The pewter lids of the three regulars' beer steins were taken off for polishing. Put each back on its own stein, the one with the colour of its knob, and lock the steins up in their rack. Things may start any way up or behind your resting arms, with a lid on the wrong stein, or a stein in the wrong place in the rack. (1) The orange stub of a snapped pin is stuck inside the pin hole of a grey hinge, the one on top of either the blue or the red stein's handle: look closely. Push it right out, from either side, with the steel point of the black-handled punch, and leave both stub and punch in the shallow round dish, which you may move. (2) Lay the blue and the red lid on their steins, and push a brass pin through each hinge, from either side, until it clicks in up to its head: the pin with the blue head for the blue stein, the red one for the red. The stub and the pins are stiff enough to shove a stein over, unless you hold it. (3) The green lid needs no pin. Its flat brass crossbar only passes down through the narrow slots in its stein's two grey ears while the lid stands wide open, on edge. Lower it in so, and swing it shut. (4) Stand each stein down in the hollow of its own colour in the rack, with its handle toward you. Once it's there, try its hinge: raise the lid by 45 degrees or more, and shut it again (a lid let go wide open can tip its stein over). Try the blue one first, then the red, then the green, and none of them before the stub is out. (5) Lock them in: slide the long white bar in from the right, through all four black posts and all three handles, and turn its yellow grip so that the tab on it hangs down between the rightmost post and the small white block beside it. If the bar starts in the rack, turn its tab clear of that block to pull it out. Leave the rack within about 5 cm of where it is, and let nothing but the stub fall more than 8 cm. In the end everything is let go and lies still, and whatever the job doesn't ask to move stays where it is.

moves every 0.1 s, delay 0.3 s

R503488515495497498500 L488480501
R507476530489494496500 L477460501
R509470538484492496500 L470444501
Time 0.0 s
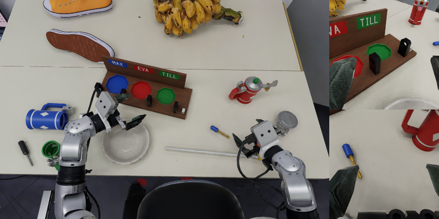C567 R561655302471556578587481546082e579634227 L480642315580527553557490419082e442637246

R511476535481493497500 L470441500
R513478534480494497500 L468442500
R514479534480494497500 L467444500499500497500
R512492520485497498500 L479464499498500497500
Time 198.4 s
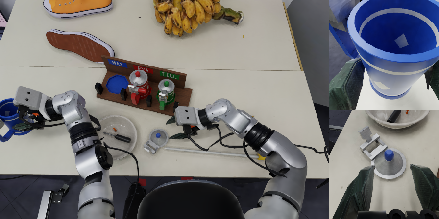C567 R501656298420558486484501599043e568621270 L392643302405528485487511599062e456627269

L500501494507494497490
L500500496505496497490
L499498496505496498490
L499499496505496498490
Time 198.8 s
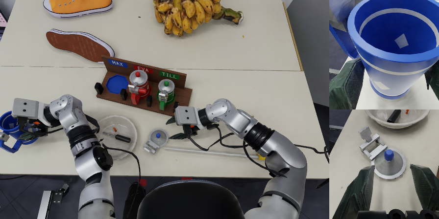C567 R501656298420558486484501599043e568621270 L392648297410537479479506598062e456628268

L499498497505496498490
L499495498505496499490e503496504
L499494499504497500490
L497492499503497501490
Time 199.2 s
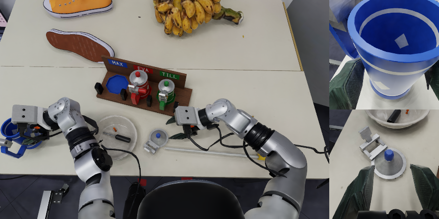C567 R501656298420558486484501599043e568621270 L392653294414544475475504597062e456629267

L497491500504497502490
L498491501503498502490
L498488503503499503490
L498487504502500503490
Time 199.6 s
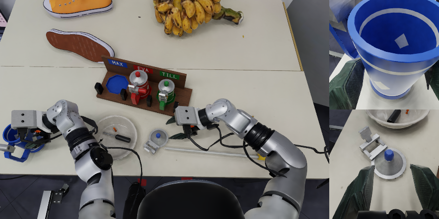C567 R501656298420558486484501599043e568621270 L392656292417549473470503595062e456629267

L498487504502500503490
L499487505502500503490
L498486505502500503490
L499488504502501503490
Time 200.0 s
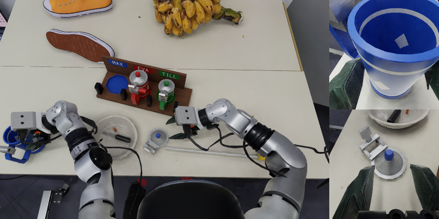C567 R501656298420558486484501599043e568621270 L392656292418550472469502595062e456629267

L499491503
L499495501
hold
hold
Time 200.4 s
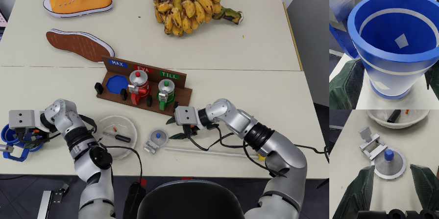C567 R501656298420558486484501599043e568621270 L391653293416548474470499595062e456628268

R493505499500501499500 L501504500
R487509498 L501508500
R487511497500502499500 L501509500
R489511497 L500510500499500499490
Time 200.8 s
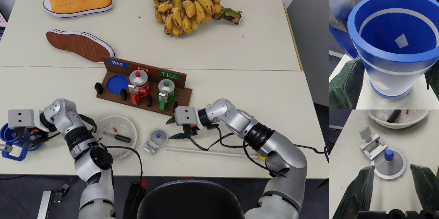C567 R501656298419558486484501599043e568621270 L391653293416548474470499595062e456629268

R491511497 L499509499
R492511496 L500508499
R495510497 L501507500
R495510499 L500504500
